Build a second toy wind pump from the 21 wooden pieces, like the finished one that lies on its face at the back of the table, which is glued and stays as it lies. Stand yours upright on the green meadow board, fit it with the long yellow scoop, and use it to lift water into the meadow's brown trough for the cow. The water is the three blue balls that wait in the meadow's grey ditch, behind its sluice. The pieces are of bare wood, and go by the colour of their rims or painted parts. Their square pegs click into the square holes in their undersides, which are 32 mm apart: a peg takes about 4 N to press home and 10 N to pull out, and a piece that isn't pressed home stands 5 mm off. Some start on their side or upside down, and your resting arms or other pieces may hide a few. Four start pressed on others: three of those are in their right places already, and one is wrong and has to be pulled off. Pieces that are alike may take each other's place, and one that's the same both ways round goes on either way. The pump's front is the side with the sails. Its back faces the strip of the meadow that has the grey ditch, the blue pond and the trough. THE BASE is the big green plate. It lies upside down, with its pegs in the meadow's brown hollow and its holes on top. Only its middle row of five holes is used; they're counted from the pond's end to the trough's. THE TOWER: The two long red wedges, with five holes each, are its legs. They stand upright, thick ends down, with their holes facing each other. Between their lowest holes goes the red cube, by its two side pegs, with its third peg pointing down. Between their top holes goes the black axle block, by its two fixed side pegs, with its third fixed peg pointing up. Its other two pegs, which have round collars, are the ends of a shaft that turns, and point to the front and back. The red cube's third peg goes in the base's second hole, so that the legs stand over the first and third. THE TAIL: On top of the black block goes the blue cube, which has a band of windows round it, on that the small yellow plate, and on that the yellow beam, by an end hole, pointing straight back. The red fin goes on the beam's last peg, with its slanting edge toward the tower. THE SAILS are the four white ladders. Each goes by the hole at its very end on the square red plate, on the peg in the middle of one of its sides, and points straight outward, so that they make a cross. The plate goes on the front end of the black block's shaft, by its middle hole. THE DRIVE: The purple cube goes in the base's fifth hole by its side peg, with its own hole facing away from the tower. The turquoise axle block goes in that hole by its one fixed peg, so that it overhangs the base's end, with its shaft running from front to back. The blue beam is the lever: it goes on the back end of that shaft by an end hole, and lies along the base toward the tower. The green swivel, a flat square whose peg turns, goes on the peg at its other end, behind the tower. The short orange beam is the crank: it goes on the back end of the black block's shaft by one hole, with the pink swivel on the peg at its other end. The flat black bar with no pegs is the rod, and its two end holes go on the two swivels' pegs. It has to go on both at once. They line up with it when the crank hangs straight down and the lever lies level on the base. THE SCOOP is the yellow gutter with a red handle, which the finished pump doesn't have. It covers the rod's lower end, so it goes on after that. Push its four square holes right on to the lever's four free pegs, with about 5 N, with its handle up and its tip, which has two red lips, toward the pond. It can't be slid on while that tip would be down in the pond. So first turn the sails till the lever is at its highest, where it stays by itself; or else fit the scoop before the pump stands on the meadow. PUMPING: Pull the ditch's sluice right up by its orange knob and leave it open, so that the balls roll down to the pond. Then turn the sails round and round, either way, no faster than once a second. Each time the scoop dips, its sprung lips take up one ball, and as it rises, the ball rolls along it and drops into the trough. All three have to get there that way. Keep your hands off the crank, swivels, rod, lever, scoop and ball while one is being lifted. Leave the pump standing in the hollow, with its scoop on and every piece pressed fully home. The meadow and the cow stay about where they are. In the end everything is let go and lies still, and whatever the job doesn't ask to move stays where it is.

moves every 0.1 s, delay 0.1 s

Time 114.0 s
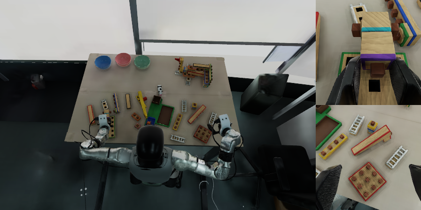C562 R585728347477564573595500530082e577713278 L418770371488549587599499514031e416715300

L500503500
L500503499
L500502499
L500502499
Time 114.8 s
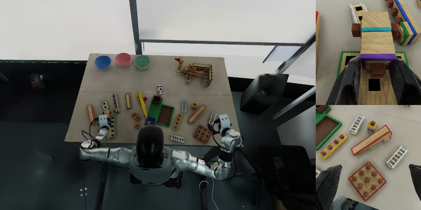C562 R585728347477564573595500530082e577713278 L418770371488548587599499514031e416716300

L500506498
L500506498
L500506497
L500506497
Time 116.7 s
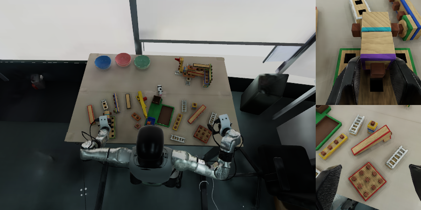C562 R585728347477564573595500530082e577713278 L418773370488549586599500513031e416718300

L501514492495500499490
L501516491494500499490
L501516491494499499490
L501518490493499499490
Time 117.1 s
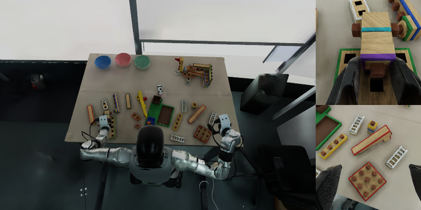C562 R585728347477564573595500530082e577713278 L418773371489548587599500513031e416718301

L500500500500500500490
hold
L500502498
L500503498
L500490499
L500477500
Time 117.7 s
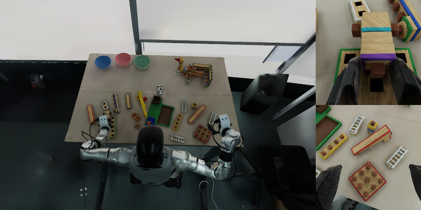C562 R585728347477564573595500530082e577713278 L418773370488549586599501513031e416716301

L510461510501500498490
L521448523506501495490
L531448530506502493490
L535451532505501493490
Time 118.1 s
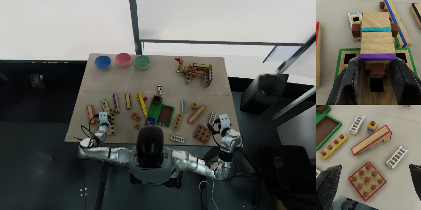C562 R585728347477564573595500530082e577713278 L422760374490550586599499512031e417709301

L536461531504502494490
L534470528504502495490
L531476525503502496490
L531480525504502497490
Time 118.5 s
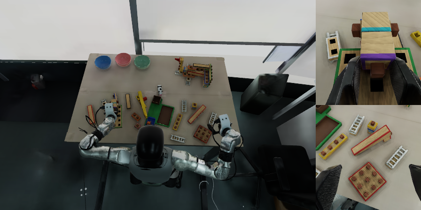C562 R585728347477564573595500530082e577713278 L436751383497549587599491508031e417713305

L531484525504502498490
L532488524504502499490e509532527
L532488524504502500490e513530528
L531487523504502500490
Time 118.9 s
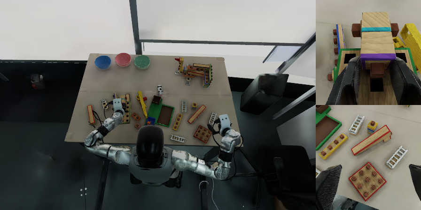C562 R585728347477564573595500530082e577713278 L450752390503551586599487505031e421722314

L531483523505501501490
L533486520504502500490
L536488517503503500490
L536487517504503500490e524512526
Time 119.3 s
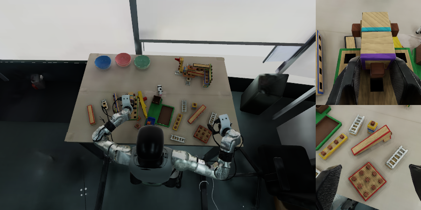C562 R585728347477564573595500530082e577713278 L462750396506550586599487501031e428729323

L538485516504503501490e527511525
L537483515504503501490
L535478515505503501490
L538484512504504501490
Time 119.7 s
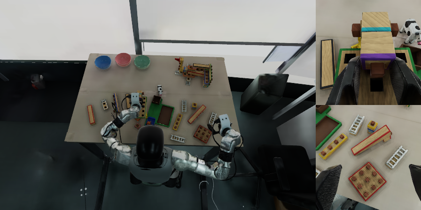C562 R585728347477564573595500530082e577713278 L476748399510550586599488496031e437733331

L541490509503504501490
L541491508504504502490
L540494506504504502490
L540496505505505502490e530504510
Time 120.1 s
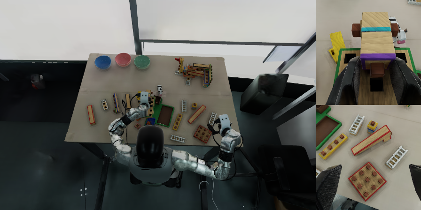C562 R585728347477564573595500530082e577713278 L491750400514551585599491489031e447734336

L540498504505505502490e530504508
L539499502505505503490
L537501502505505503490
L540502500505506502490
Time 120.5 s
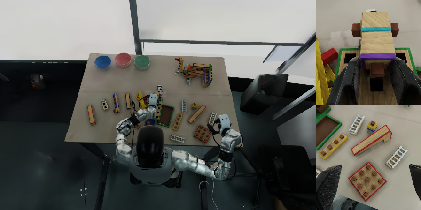C562 R585728347477564573595500530082e577713278 L504756398517552584598496483031e456736338

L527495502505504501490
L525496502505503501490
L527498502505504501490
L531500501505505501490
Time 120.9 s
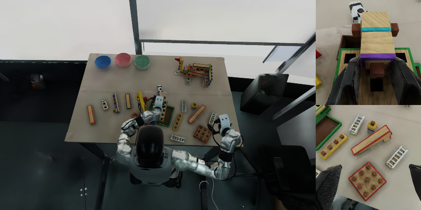C562 R585728347477564573595500530082e577713278 L513761397519553583598499479031e463737338

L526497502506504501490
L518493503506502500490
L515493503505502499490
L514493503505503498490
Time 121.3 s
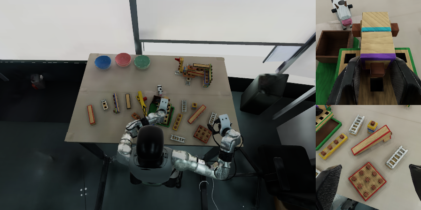C562 R585728347477564573595500530082e577713278 L518765396519553583597502476031e468738337

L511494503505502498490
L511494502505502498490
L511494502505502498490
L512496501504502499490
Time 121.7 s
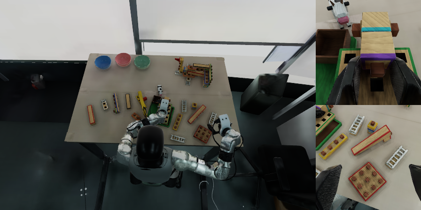C562 R585728347477564573595500530082e577713278 L519768396520552583597502475031e470738336

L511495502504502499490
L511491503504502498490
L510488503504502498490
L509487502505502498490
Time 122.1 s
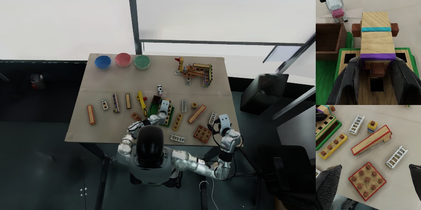C562 R585728347477564573595500530082e577713278 L519771396519553583597502476031e471739336

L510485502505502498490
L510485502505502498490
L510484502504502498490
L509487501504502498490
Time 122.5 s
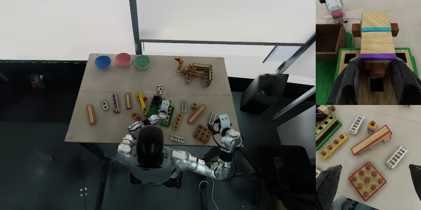C562 R585728347477564573595500530082e577713278 L520769397520551583597502475031e471739336

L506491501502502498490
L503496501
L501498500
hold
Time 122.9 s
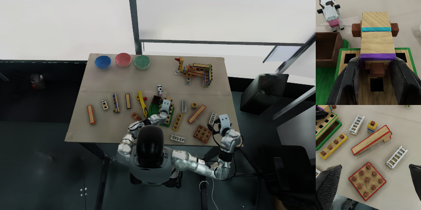C562 R585728347477564573595500530082e577713278 L522767397523549584596501473031e471738336

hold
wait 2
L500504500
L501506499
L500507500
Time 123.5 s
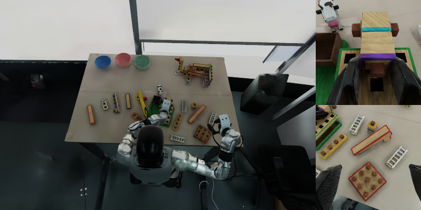C562 R585728347477564573595500530082e577713278 L522767397523549584596501473031e472738336

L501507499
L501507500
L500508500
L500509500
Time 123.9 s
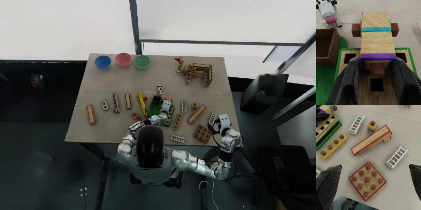C562 R585728347477564573595500530082e577713278 L523769396523550584596501473031e472739335

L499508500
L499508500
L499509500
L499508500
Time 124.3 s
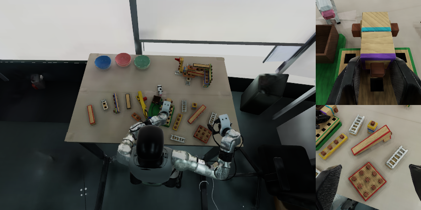C562 R585728347477564573595500530082e577713278 L523772396523549584596500473031e473740335

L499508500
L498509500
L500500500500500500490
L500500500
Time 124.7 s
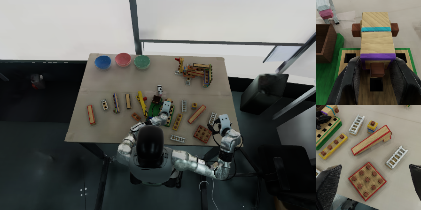C562 R585728347477564573595500530082e577713278 L523772397523548585597500474031e474740334

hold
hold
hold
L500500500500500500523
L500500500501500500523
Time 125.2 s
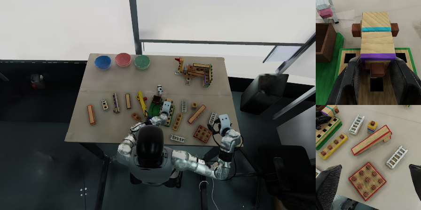C562 R585728347477564573595500530082e577713278 L523772397523549584596500473034e474740334

L500500500500500500518
hold
L499502499
hold
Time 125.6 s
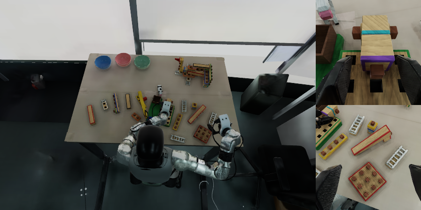C562 R585728347477564573595500530082e577713278 L523772397523548584596500473052e474740334

hold
L498492493
L497482487
L485471484499498499500
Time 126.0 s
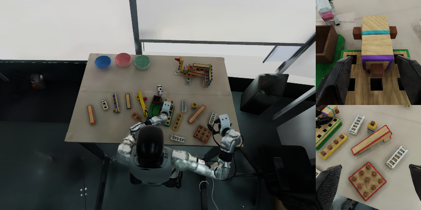C562 R585728347477564573595500530082e577713278 L522769395523548585596501474052e471740335

L473465484497495499500
L466470489496494498500
L466477493496495498500
L465483497496494498500
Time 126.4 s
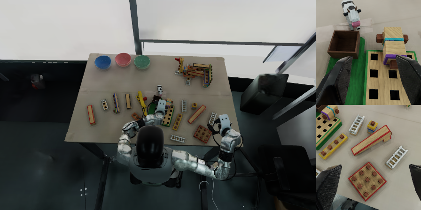C562 R585728347477564573595500530082e577713278 L510759392516550585598501480052e460739336

L464487498495494498500
L462490499495493498500
L460491499495493498500
L476494499497496498500
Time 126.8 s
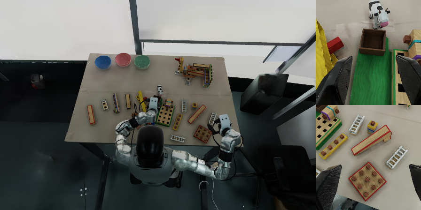C562 R585728347477564573595500530082e577713278 L496755393509554583599500489052e452738336

L475495499497495498500e488503494
L468495500497494499500e487503492
L458494501497492499500
L472493502498495499500
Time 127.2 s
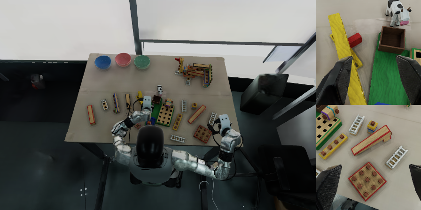C562 R585728347477564573595500530082e577713278 L485754393504557582600500496052e446738334

L474495501497495498485
L467497500497494499485
L457496501496492499492
L473497500497495498500
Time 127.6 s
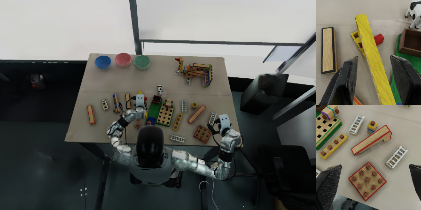C562 R585728347477564573595500530082e577713278 L473753394498560580600500503038e441736332

L474498500497495498500e494503494
L466500501497493498500e493504492
L455499501496491499500
L467497502498494500500
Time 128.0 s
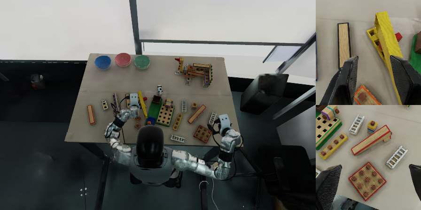C562 R585728347477564573595500530082e577713278 L463753394494563577600499509038e437736330

L469500501497494499500
L466503500496494499500
L455503500496491499500e492499493
L470502500497494499500e498504496
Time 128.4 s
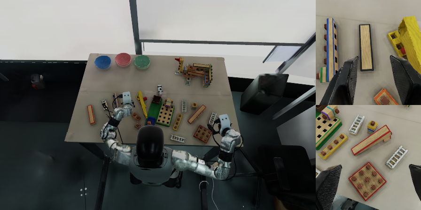C562 R585728347477564573595500530082e577713278 L452753395489566574599499515038e434734328

L469505500498494499500
L463508501497493500500
L459511500497492500500
L468509500497493500500
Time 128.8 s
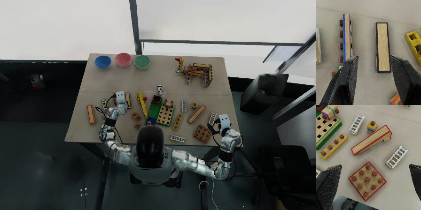C562 R585728347477564573595500530082e577713278 L442756396485569571598499522038e432734326

L478512502499495500500
L483515503499497500500
L485515503499497501500
L487514502
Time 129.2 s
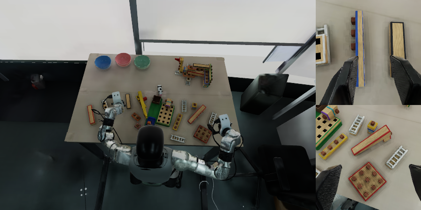C562 R585728347477564573595500530082e577713278 L437760397483570569597499524038e431734326

L488511502
L491510502
L491509501
L492509501500497500500
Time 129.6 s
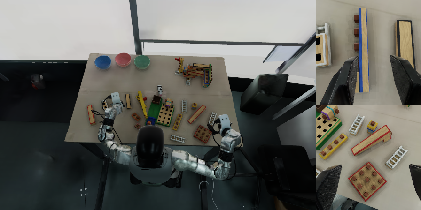C562 R585728347477564573595500530082e577713278 L435763398482570569597500525038e431734325

L491509500
L492507500
L493504500
L494502500
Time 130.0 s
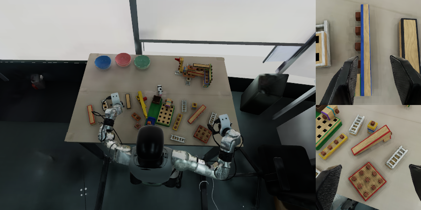C562 R585728347477564573595500530082e577713278 L434766398482570569596499526038e432735325

L495501499
L496500499
L496499499
L496499500
L497500500
L497500500
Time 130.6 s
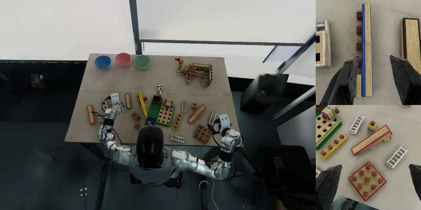C562 R585728347477564573595500530082e577713278 L433766398481570568596500527038e432735325

L497499500
L498500499
hold
hold
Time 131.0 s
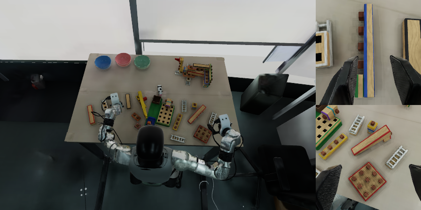C562 R585728347477564573595500530082e577713278 L433766398481570568596500528038e431735325

hold
hold
L497510504
L493521508
L491526508
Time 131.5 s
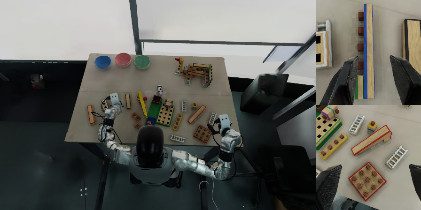C562 R585728347477564573595500530082e577713278 L432769400481570569596499528038e432735326

L494524508499499502500
L496517507
L497513505
L498508502
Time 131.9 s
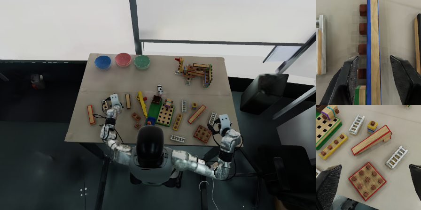C562 R585728347477564573595500530082e577713278 L430775402480570568596500529038e434736327

L500504501
L501502501500501500462
L502501501500501500462
L502501501499501500477
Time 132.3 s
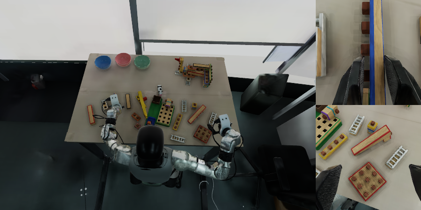C562 R585728347477564573595500530082e577713278 L430776402480570568596500528015e435736328

L501501500499500500485
L501501500499500500485
L501501500500500500485
L501495500
